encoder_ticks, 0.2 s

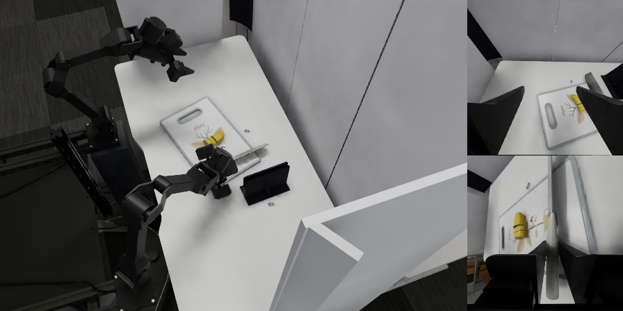R joints 32 110 59 1 -20 40, 354 2 43, 32 61 -73, 11 -79 -61, 16. L joints 1 70 76 -45 0 -1, 353 297 276, 78 1 -63, 2 -100 1, 86. Camera 181 -699 1285, 17 50 -85, 95 -33 0
2413,3303,2721,2054,1820,2502,16,2058,2844,2908,1540,2053,2040,86

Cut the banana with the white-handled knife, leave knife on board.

2409,3308,2715,2067,1814,2505,0,2058,2844,2908,1540,2053,2040,86
